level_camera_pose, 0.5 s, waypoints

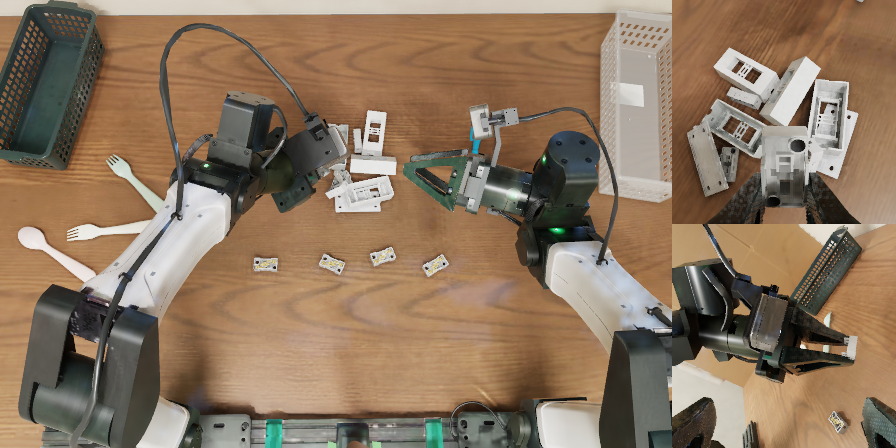R 109 669 313, -95 8 30, 23 82 52, 72. L -20 760 356, 59 70 41, 44 15 -89, 20. Camera 899, 1 94 33, 100 -1 0
R527667328405508530523582552072 L495690339559570541544515411020

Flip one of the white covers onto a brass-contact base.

R522667328402507518513593534072 L497684329584537539541501409014
